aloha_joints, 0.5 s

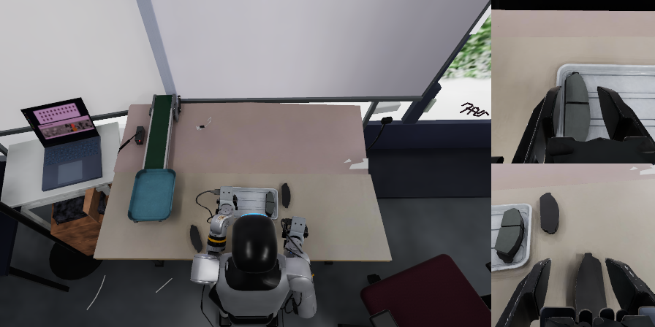R joints 17 -14 -2 -55 37 56 -38, 234 -175 60, 85 -16 -51, -18 -98 1, 59. L joints -25 -3 -5 -25 -18 73 25, 345 93 64, 81 -2 -59, -2 -100 -1, 39. Camera -193 7 1189, 53 1 -85, 2 -100 -1
[-0.430, -0.049, -0.081, -0.433, -0.320, 1.270, 0.440, 0.48, 0.294, -0.246, -0.035, -0.966, 0.640, 0.976, -0.666, 0.73]

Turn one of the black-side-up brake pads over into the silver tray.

[-0.431, -0.050, -0.080, -0.433, -0.320, 1.270, 0.441, 0.47, 0.404, -0.301, -0.036, -0.932, 0.643, 0.820, -0.627, 0.74]
